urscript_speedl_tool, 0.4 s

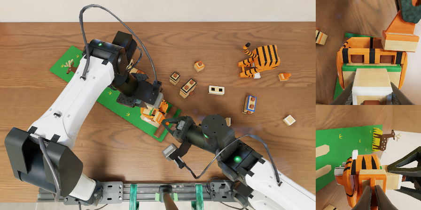R 26 598 147, -79 42 44, -39 -90 16, 5. L -34 594 214, 47 87 -16, -40 4 -92, 31. Camera 784, 0 95 33, 100 0 0

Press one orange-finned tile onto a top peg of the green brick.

speedl(in_tool([-0.035, 0.048, -0.014, -0.13, -0.16, -0.03]), a=5) # right
rq_move(255) # right
speedl(in_tool([0.017, 0.021, 0.027, -0.14, -0.17, 0.14]), a=5) # left
rq_move(255) # left
